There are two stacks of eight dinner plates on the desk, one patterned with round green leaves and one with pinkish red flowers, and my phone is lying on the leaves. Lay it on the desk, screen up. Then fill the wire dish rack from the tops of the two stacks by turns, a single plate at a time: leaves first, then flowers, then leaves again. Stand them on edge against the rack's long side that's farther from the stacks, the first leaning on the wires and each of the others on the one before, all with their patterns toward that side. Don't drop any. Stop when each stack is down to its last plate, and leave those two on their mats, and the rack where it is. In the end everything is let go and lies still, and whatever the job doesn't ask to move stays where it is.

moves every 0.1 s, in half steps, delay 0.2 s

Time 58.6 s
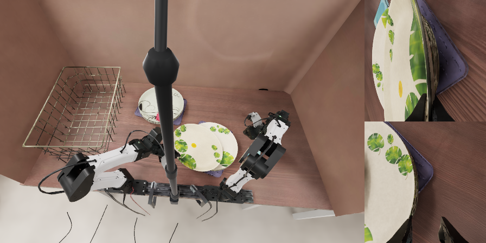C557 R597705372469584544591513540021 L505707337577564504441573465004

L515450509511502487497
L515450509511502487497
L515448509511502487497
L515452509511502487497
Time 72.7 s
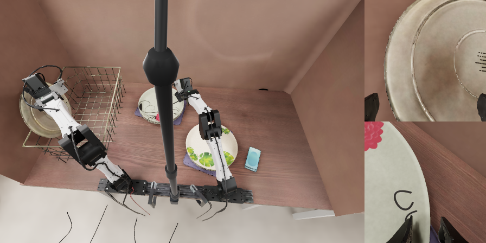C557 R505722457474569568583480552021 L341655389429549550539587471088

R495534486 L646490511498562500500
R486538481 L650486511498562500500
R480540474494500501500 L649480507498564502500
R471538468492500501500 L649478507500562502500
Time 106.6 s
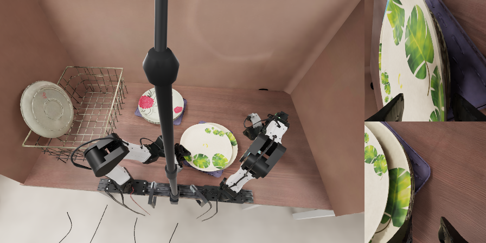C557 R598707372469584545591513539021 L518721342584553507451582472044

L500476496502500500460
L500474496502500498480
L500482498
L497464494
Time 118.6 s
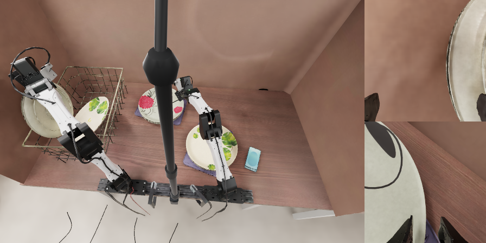C557 R505720456474570567583481552021 L334637393420540544537592484088

L480548522492512499500
L482548522492512499500
L488550523491512495500
L494550523491510491500
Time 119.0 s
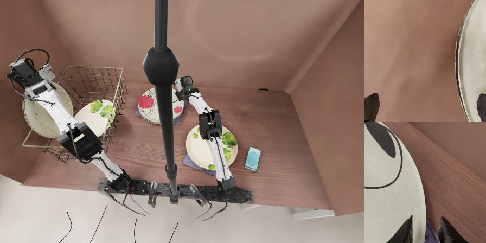C557 R505720456474570567583481552021 L331637393418536545532593484088

L498546522493510491500
L498544522493510491500
L498544520493510491500
L498544520493510491500
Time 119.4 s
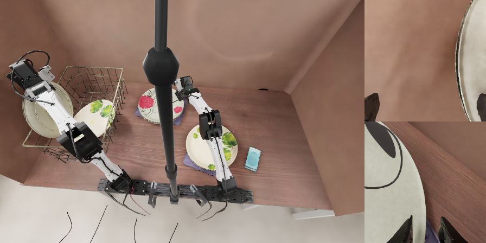C557 R505720456474570567583481552021 L330638393418536545531593482088

L498538518495508492500
L499526510495504494500
L502512504
L502504500
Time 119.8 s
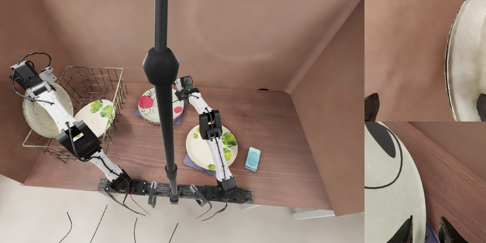C557 R505720456474570567583481552021 L330642395421539547534592479088

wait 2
L494500501
L488500501
L482498502
L480494500
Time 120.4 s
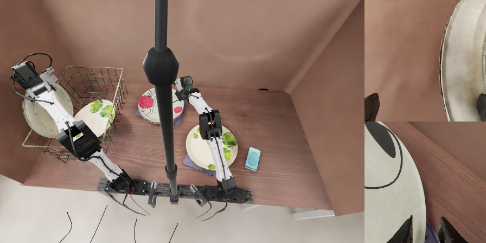C557 R505720456474570567583481552021 L330644395422541547535591478088

L484484497
L488484497
L492484497
L492484497
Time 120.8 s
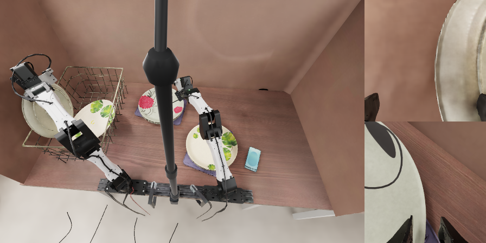C557 R505720456474570567583481552021 L328645396422542547535591477088

L500484496
L506484495
L510484495
L516484497
L522484496
L526486494
L524486494
L522484494
L518478494504498504500
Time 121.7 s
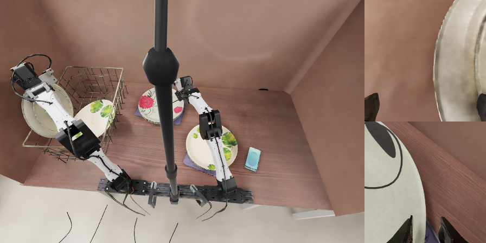C557 R505720456474570567583481552021 L329646396423543547536590477088

L518474494505498506500
L518472494505498506500
L518470494505498506500
L516468495507498505500
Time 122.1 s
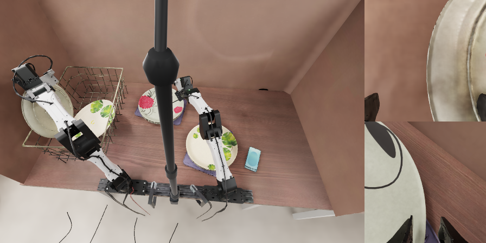C557 R505720456474570567583481552021 L329647396423544547536590476088

L514470495507498505500
L508482495
hold
L498506502
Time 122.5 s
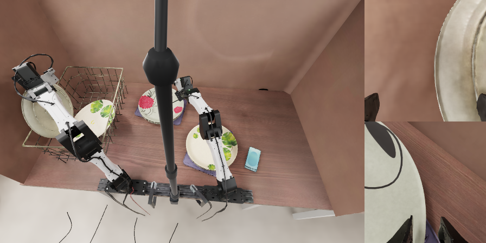C557 R505720456474570567583481552021 L331643395422540547534591478088

L498508504
L498506504
L498506504
L498506504
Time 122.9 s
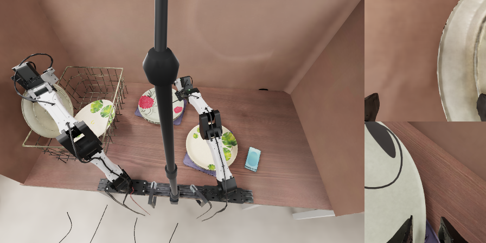C557 R505720456474570567583481552021 L331643394421540547534592479088

L498506502
L498506502
L498506502
L498506502
L510504495
L523504488
L552504471497504492500
L576488455501508490500
L592486448502516480495
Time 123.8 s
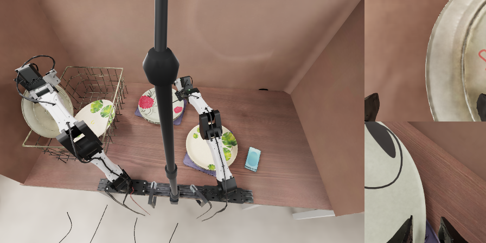C557 R505720456474570567583481552021 L333647394423543546536590476088

L596496451501524472495
L593518464501530464492
L590534470500532458495
L587538468500532456492
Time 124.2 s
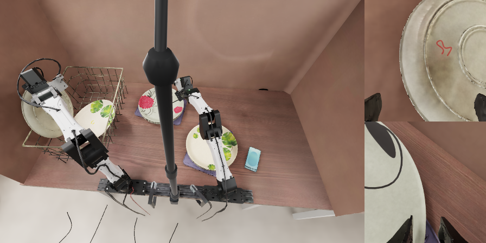C557 R505720456474570567583481552021 L347649386432554549545584470082

L589534466502532456494
L591528466502534458492
L593526467502536458495
L594526469502538460493
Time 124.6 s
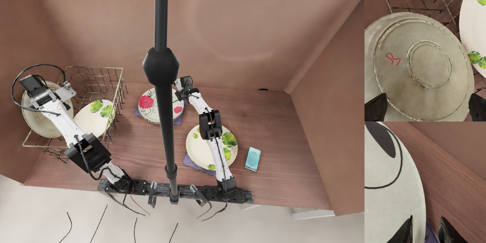C557 R505720456474570567583481552021 L360658380455572553561568459072

L596528469504538459495
L594528469504538459492
L592528470504538457494
L584532474504538459493
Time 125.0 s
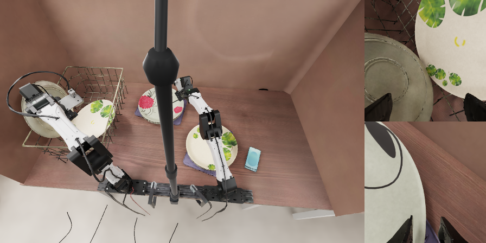C557 R505720456474570567583481552021 L375665373482582554569549447063

L576538479506536459500
L563550488506536459495
L552560493506534457500
L536566501504532459500
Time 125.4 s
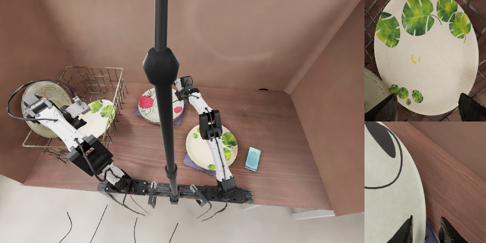C557 R505720456474570567583481552021 L388672367510585551570531435055

L528564503505528461500
L520552504507524469500
L516542503508520473500
L512530503508514477495
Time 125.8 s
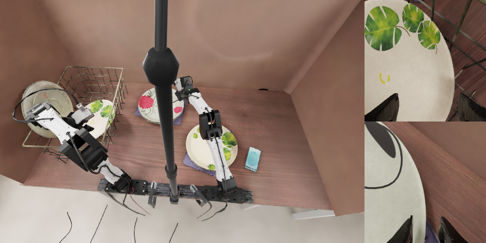C557 R505720456474570567583481552021 L393684366534583545564515425053

L510522503508512479495
L508512503509506485500
L506504501509504489500
L504498502507502491500
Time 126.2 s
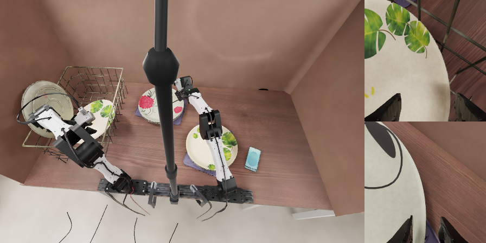C557 R505720456474570567583481552021 L394690366544580541559509420049

L502496502507500491500
L502498502507500491500
L502498502507498491500
L502498502505500493500
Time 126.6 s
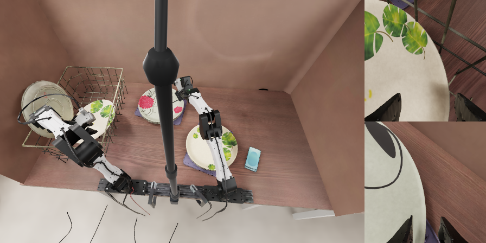C557 R505720456474570567583481552021 L395690366546579542558509419049

L502500502503500494500
hold
hold
hold
